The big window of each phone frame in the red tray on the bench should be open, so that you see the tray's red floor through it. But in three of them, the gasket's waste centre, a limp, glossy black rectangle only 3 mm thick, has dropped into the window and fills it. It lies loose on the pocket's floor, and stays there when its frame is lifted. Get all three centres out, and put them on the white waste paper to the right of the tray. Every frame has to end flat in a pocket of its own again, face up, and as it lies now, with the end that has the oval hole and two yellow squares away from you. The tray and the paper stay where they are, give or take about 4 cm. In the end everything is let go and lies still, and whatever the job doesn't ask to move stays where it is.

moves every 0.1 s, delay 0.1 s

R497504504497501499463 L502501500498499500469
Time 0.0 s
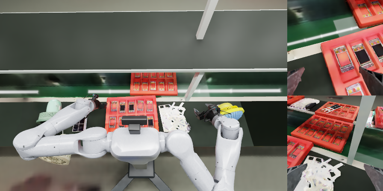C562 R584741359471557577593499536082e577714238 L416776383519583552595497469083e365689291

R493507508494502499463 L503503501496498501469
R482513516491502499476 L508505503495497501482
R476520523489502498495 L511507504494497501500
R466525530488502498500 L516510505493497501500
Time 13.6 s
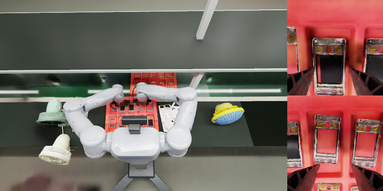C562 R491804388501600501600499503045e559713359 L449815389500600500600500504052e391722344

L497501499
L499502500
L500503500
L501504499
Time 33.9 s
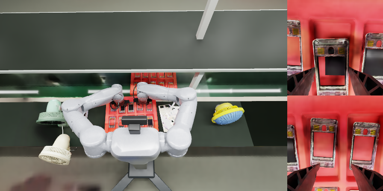C562 R491805390500600501600500502045e559714359 L448811387500600499600500507049e390720344

L501495504
L500497503
L500497503
L500497503
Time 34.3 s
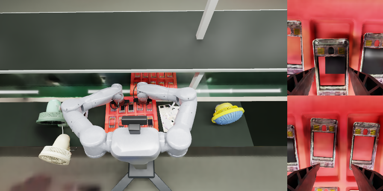C562 R491805390500600501600500502045e559714359 L448811388500600499600500507049e390719344

L500498502
hold
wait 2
L497495500
L493490500
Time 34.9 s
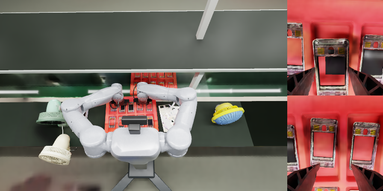C562 R491805390500600501600500502045e558714359 L448810388500600499600500507049e388718344

R494500500 L480488501
R487500500 L469489502
R471500499499499500500 L452491502
R459500499 L442493503501500500500
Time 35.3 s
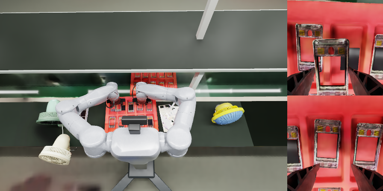C562 R487805391501600501600499502045e553715360 L436805388501600499600499506049e382714338

R444500499 L438494503
R435501498500498501500 L441494502501500501500
R436501496 L450495502
R442501496 L460496501
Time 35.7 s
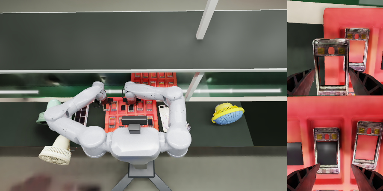C562 R465805391500600501600500503045e536717362 L413803388500600500600500504049e374710328

R455506497 L473498501
R464511496e463515491 L482499501500500500500
R478512497499499500500e476515492 L492500501
R486512494 L496500501
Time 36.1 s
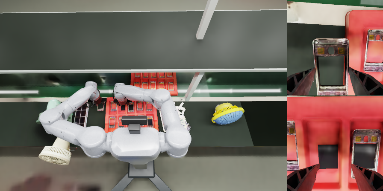C562 R451808390500600501600500504045e522721360 L406802388500600500600500504049e372708324

R494507497 Le500494502
R497502498 Le500494502
R498500499
hold
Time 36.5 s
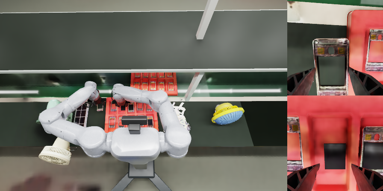C562 R450810390500600500600500504045e519723359 L405802389500600500600500504049e372707325

R499500498
R499500499
hold
hold
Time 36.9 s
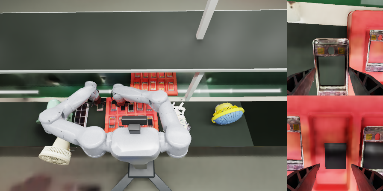C562 R450810390500600500600500504045e519723359 L405802388500600500600500504049e372707325

hold
hold
R499503501500498500500
R499505503500497500500
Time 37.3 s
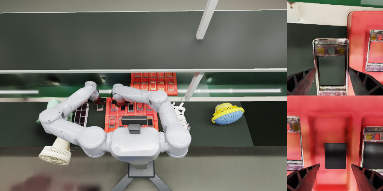C562 R449810390500600500600500505045e518723359 L405802388500600500600500504049e372707325

R500506502
R500505501
R500507500
R500509500
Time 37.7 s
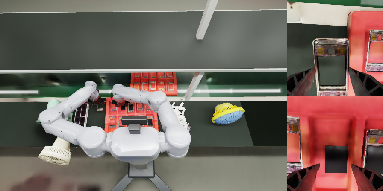C562 R449812390500600500600500507045e517724358 L405802388500600500600500504049e372707325

R500510500
R500509500
R502508500
R503507500
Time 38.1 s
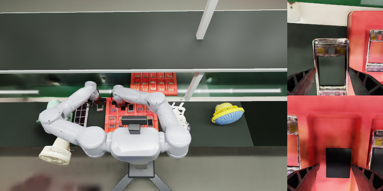C562 R448816390499600500600501507045e516725357 L405802388500600500600500504049e372707325

R503505500
R504503501e501506498
R504503501
R503503500
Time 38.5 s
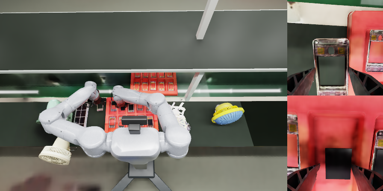C562 R448816390499600500600501507045e515726357 L405802388500600500600500504049e372707325

R504502500
R504502500
R504502500
R504503500
R502502500499501500495
R501502500499501500495
R500502500500501500492
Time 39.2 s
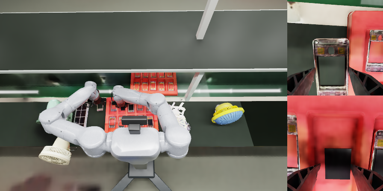C562 R448816390499600500600501507041e516726357 L405802388500600500600500504049e372707325

R500502499500500500492
R500502499500500500492
R500502498500500500492
R500502498500500500495
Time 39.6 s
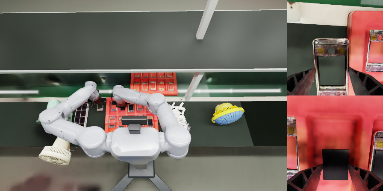C562 R448816391499600500600501507035e515726357 L405802388500600500600500504049e372707325

R500502498499500500495
R500502498499500500506
R500502498
R500502498
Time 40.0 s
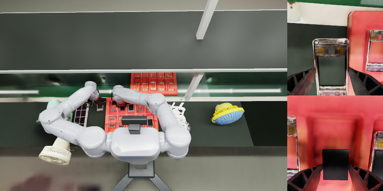C562 R448816391500600500600500507035e515726357 L405802388500600500600500504049e372707325

R500502498
R500496498
R500490498
R505478500 L504500499
R511468502 L508501500
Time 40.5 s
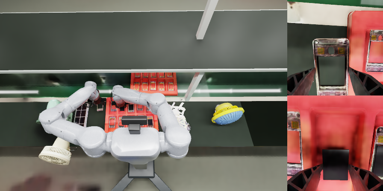C562 R448812389500600499600501507035e519725358 L405802388500600501600500505049e372707325

R533476497 L517501499
R552488491 L523501499
R568497488 L533501499
R571500487 L539502500e512499520
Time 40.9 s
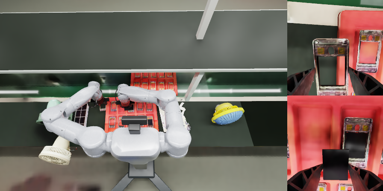C562 R464806385499600499600501508035e537722360 L414803389500600501600500505049e375708329

R572501487500502499500 L546502499e515500523
R571501486500503499500e564482485 L546501500
R571500486501503499500e562479480 L546501499
R572499486 L543502499
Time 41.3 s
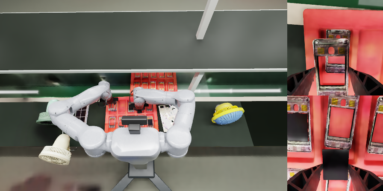C562 R492807378499600499600501507035e563718355 L432803390500600501600500505049e381709338

R571499485 L539503498
R571500484500503500500 L536505498
R571500484500503500500 L526512499
R570500483500503499500 L519518499
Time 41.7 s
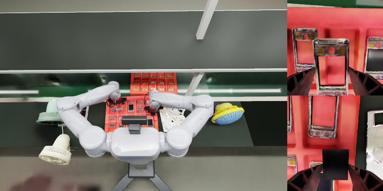C562 R519807373499600500600501506035e584712342 L446806390500600501600500504049e388712345

R562503485500503499500 L509520499
R555506487500503500500 L503520498
R535516491 L499517498
R518526494 L500515497
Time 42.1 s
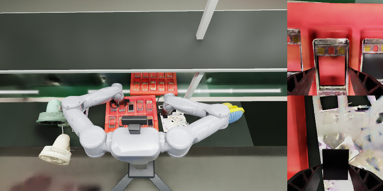C562 R539810369499600501600501504035e595709329 L448813390500600501600500504049e391716347

R506522496 L500510498
R502515498 L500507498
R500507500 L500503499
R500503499 L500502499
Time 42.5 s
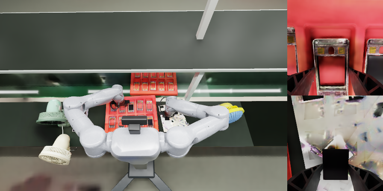C562 R540817368499600500600501504035e595711328 L449816390500600501600500504049e392717347

hold
hold
hold
R500500501500501500514 L500500499500500500514
R500500500500501500510
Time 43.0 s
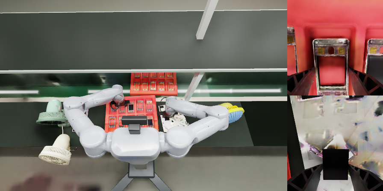C562 R540817368499600500600501503040e595711328 L448816390500600501600500504053e392717347

R501494500500500500505 L500494499500500500496
R501489500 L500488499
R500477503 L504476501
R498468504 L507467502
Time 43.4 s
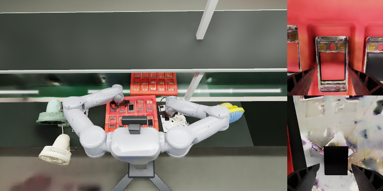C562 R540813367500600499600500503046e595710329 L449812389500600500600501504050e392716348

R478472511 L527474502501501499500
R460481517 L543486502
R448490519 L543502499500502500500
R448496520 L534511500
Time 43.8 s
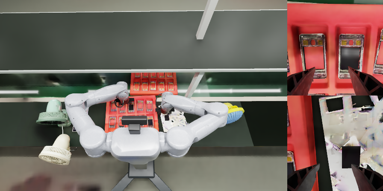C562 R528805371500600499600500502046e591709335 L463805390500600500600500503050e397715352

R456498516 L519514499
R464499512 L509512499
R476500507 L502507500
R484500504 L501503500
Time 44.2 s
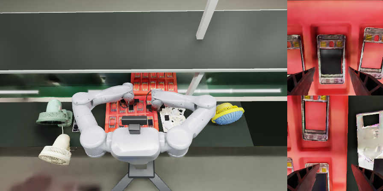C562 R513804376499600500600501503046e582712345 L468810389500600500600500503050e403718355

R493500502
R498499501
hold
hold
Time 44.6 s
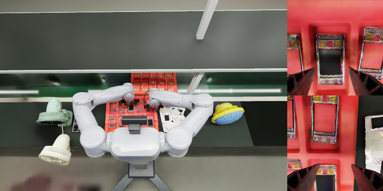C562 R511804376499600500600501503046e579712347 L468810389500600500600500503050e403718355

L499503501
L498506502500498499500
L498508501
L498509501
L499506500
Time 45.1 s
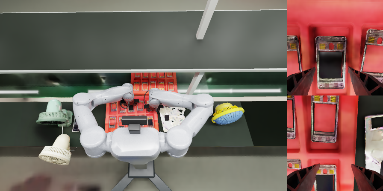C562 R511804376499600500600501503046e579712347 L467813390501600500600499505050e403719354

L500506499
L500507500
L500508499
L500507499
